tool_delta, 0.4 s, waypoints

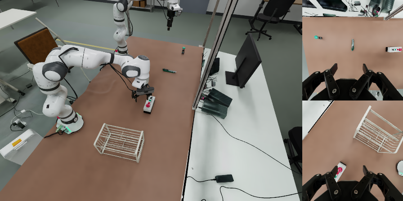R -61 844 698, -6 99 -15, -95 -10 -31, 88. L 190 629 1449, 0 100 -5, -30 -5 -95, 88. Camera 1130, 1 77 64, 100 -1 0

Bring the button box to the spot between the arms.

R388414566498507542500
